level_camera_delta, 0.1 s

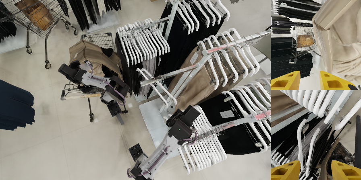R 219 795 149, 16 90 40, -63 40 -66, 38. L -392 873 531, -20 48 86, 29 86 -41, 23. Camera 2122, 0 93 36, 100 0 0

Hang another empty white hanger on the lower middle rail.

R508490470498499490502 L500500500500500500501
